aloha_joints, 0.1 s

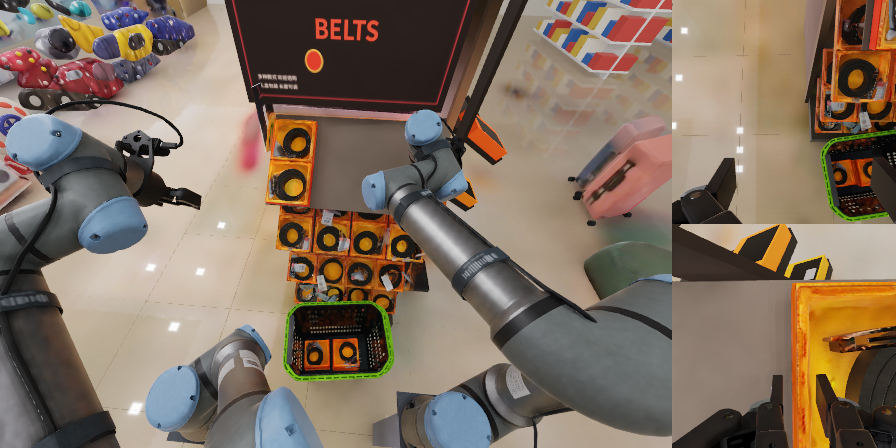R joints -63 -92 -97 -57 59 -245, 646 -283 1239, 54 -30 -79, -82 1 -57, 24. L joints -45 -53 -110 -86 71 41, 369 364 1306, 48 1 -88, -1 -100 -2, 88. Camera -48 -45 1777, 64 4 -77, 8 -100 1
[-0.789, -0.924, -1.911, -1.493, 1.239, 0.713, 1.00, -1.106, -1.610, -1.689, -1.000, 1.029, -4.273, 0.27]

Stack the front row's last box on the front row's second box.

[-0.789, -0.924, -1.911, -1.493, 1.239, 0.713, 1.00, -1.109, -1.615, -1.691, -0.990, 1.030, -4.276, 0.27]
